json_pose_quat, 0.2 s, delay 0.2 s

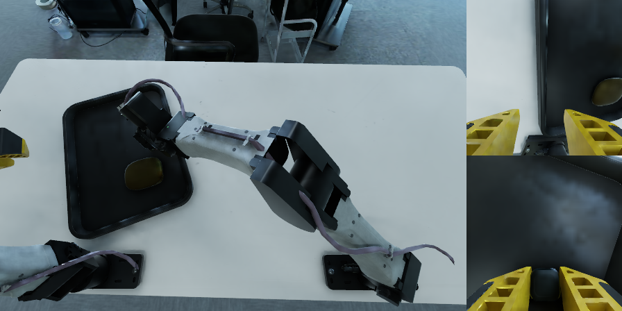R 359 240 31, 46 54 -70, 77 -64 1, 25. L 228 473 143, 10 -26 -96, 34 -90 27, 40. Camera 60 0 548, 39 0 -92, 0 -100 0
{"right": {"position": [0.359, 0.240, 0.031], "rotation": [0.159, -0.834, -0.394, -0.352], "gripper": 0.025}, "left": {"position": [0.228, 0.473, 0.143], "rotation": [0.136, 0.974, 0.177, 0.025], "gripper": 0.040}}

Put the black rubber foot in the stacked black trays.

{"right": {"position": [0.358, 0.242, 0.031], "rotation": [0.166, -0.832, -0.396, -0.350], "gripper": 0.014}, "left": {"position": [0.227, 0.474, 0.143], "gripper": 0.041}}
